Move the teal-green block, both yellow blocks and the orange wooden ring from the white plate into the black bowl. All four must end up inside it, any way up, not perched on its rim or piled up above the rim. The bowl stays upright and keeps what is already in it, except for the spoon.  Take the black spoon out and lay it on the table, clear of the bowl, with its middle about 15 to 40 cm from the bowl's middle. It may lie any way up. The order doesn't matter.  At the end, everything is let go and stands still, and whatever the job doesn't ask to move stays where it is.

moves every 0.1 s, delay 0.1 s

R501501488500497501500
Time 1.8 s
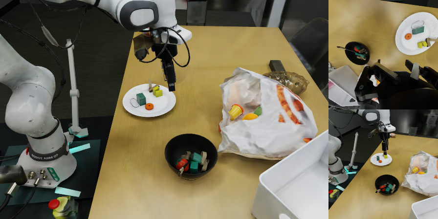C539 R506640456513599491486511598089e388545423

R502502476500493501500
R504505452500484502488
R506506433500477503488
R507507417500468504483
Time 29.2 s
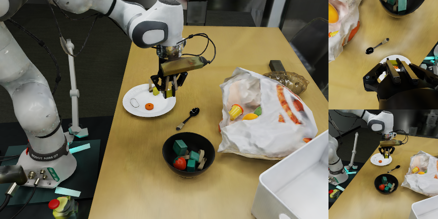C539 R506656461500600499407500463031e403544418

R519495423501505500490
R520495423501505500490
R520495422501504500490
R522495422501504500490
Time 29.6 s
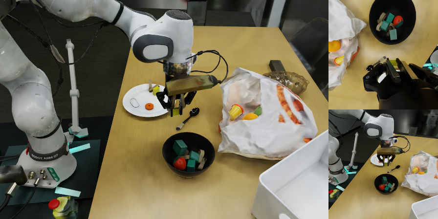C539 R511656436500600499404500471031e402544415

R526494422501503500490
R529498422501502500490
R531503421500501501490
R529523433
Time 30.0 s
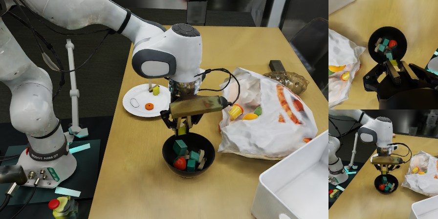C539 R516655408501600500403501477031e405545413

R528541445
R525549468
R521550484
R519537494
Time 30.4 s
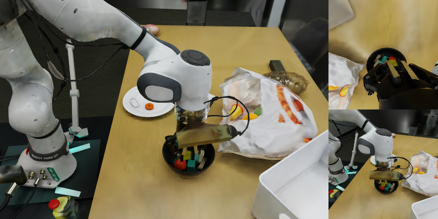C539 R519665395499600499403499477031e414545414

R517524499
R515511499502498498490
R514503500502499497490
R513500500502499497514
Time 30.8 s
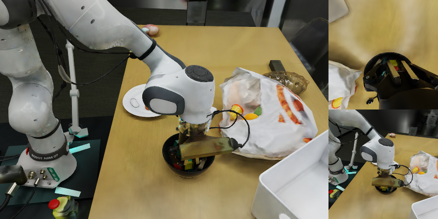C539 R521673394498600499403497477031e421547416

R512501500502499498514
R511501500502499498514
R511501499501498498507
R510500498
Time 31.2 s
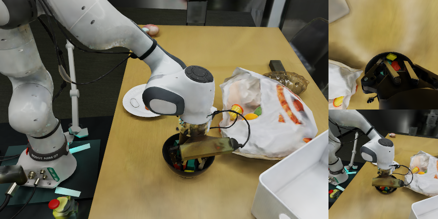C539 R521673395499600500403499477045e421547416

R508500498
R505500500
R503500501
hold
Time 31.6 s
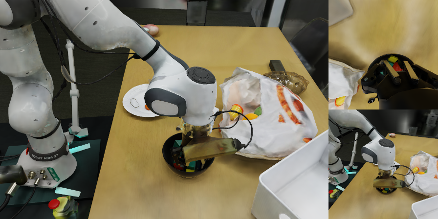C539 R524673394500600500403500476045e423547416

hold
hold
hold
R499488500
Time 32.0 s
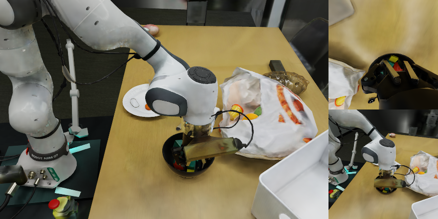C539 R524673394500600500403500475045e423547416

R499476500
R495457511
R488441523
R479446547500507501500
R472457566500512501500
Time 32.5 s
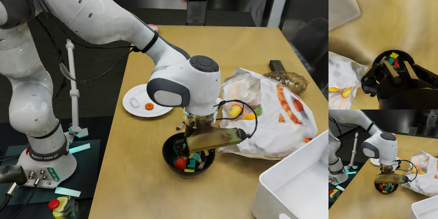C539 R525662399501600501403501476045e417546416

R465475579499518501500
R461490583498522502500
R459497582498526502500
R460499579497528502500
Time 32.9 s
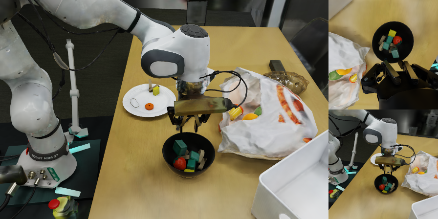C539 R520656422501600503400501492045e408545416

R461499577497530502500
R463498576497531501500
R464498576498532501500
R465498577499533501500
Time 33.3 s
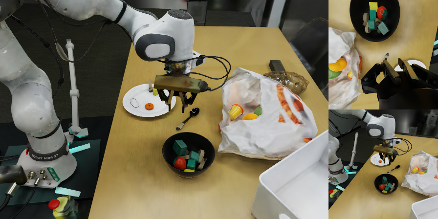C539 R511657448500600501402500520045e404544418

R466498577499532501495
R467499577498532501495
R469502577498530501500
R472505578498528501500
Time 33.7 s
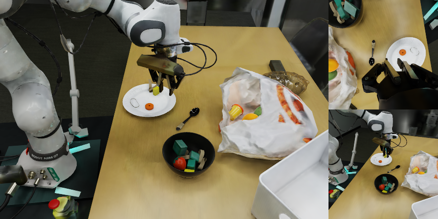C539 R501657474501600502412500548040e403544422

R477515572498524501500
R482525567498520501500
R489530550498514501500
R494530535499509501500
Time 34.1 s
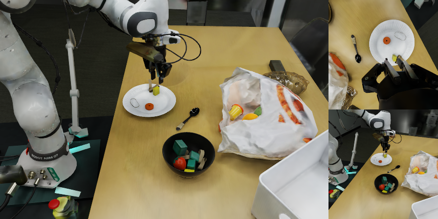C539 R492660496501600501425499566040e406545427

R500521518498505500500
R503511507498504500500
R504503501498503499500
R503500499498502498500
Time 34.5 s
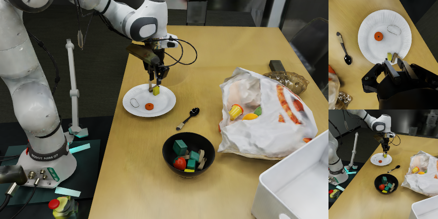C539 R490667503498600502428498569040e412546432

R502499498498502498500
R502499498498502498500
R502500497
R501500498
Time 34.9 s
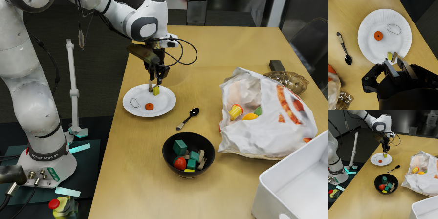C539 R491667503499600501429498570040e413546432

R501500498
R501500498
R501500498
hold
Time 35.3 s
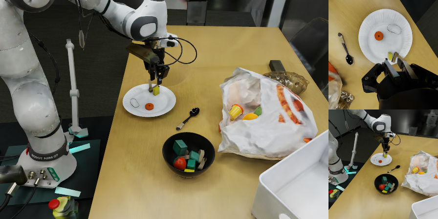C539 R491667503500600500429500571040e413546432

hold
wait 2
R500501499500513500500
R502502498500527500500
R502504497500537500505
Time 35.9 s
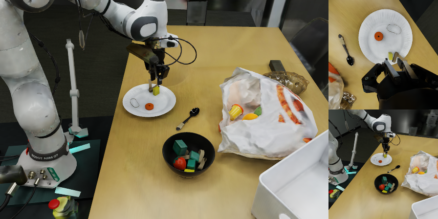C539 R491667503500600500434500575040e413546432

R502505497500542501505
R501506498500544501506
R500507498500546501500
R500508499500546501500
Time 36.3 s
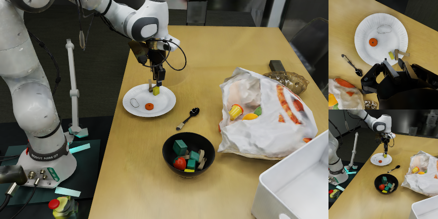C539 R492667502501600500471500596047e413546432

R499508499500546501500
R499509500500546501500
R499509500500546501500
R499509500500546501500
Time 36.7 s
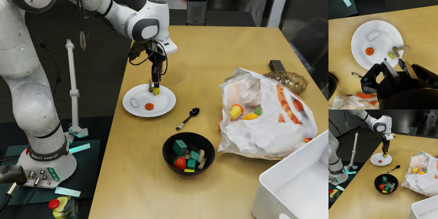C539 R493668501501600500517500598048e414546432

R499510500501546501500
R498517500501537500500
R498524500501527501500
R497526499500516501500
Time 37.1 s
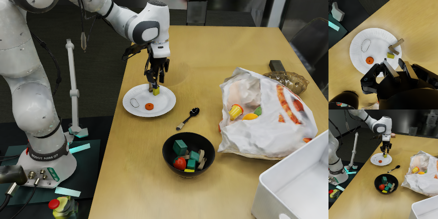C539 R493671501501600500557500582048e415546433

R498526499500509501500
R498522499500505501500
R498519500
R498512499
